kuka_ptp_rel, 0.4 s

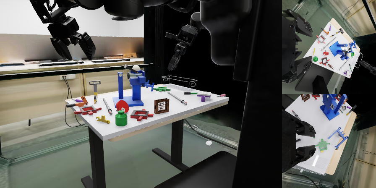R joints 100 -124 -101 -105 -119 59 -35, 462 -155 155, 30 29 -91, 50 -86 -11, 38. L joints 50 61 67 -119 17 39 -87, 298 472 247, 24 -45 -86, -84 -54 4, 82. Camera -407 690 313, 79 -55 -26, -57 -82 0

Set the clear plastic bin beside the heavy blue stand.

R: PTP_REL {A1 0.33, A2 2.03, A3 0.85, A4 4.06, A5 -1.35, A6 0.13, A7 -1.11}
R: GRIP(37.5)
